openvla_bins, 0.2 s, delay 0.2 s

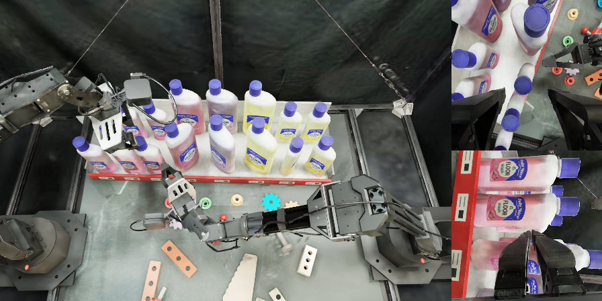R -158 41 811, -59 -65 48, -10 -53 -85, 0. L -215 -37 722, 33 33 89, 31 85 -43, 52. Camera 875, -2 -44 -90

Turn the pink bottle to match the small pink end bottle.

133 128 127 128 128 128 0 148 123 128 126 115 101 254
